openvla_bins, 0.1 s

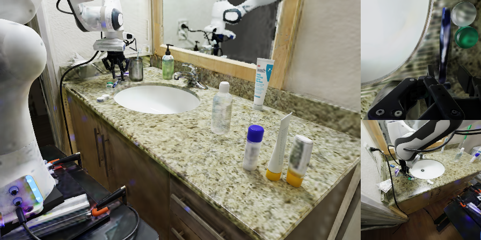R -307 -215 1227, -2 88 48, -99 -6 8, 38. Camera 377, 2 -90 -43

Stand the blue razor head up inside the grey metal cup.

128 129 129 128 128 128 112
